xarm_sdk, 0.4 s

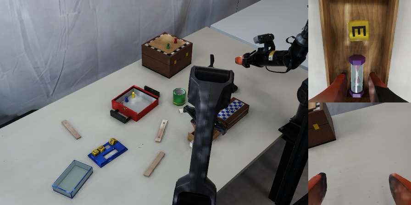R 322 -388 106, 89 -8 -45, -19 -96 -20, 71. L 212 -6 23, 0 1 -100, -100 -4 0, 23. Camera -301 715 870, 56 -54 -63, -70 -72 0
right.set_servo_cartesian([321.8, -388.3, 106.0, -156.5, -60.5, -31.8])
right.set_gripper_position(601)
left.set_servo_cartesian([211.6, -5.9, 23.1, -179.8, 0.4, -87.9])
left.set_gripper_position(199)

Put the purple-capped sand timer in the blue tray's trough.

right.set_gripper_position(608)
left.set_servo_cartesian([211.7, -6.1, 23.1, -180.1, 0.1, -88.0])
left.set_gripper_position(38)
